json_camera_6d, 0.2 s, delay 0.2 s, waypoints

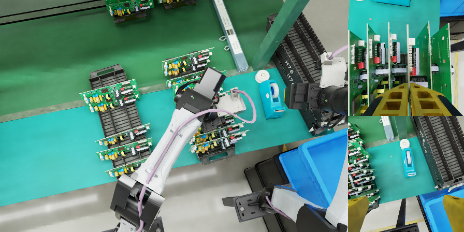R 355 -56 680, -1 -18 98, 100 -1 1, 94. L 135 5 811, 45 17 87, 28 90 -32, 2. Camera 939, 0 -31 -95
{"right": {"position": [0.355, -0.056, 0.680], "rotation": [-0.004, -0.983, -0.181, 1.000, -0.005, 0.005], "gripper": 0.094}, "left": {"position": [0.135, 0.005, 0.811], "rotation": [0.846, -0.391, -0.363, 0.279, 0.904, -0.323], "gripper": 0.002}}

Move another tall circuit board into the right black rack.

{"right": {"position": [0.355, -0.056, 0.680], "rotation": [-0.010, -0.983, -0.182, 1.000, -0.012, 0.008], "gripper": 0.094}, "left": {"position": [0.139, 0.004, 0.804], "rotation": [0.856, -0.374, -0.357, 0.286, 0.918, -0.276], "gripper": 0.000}}
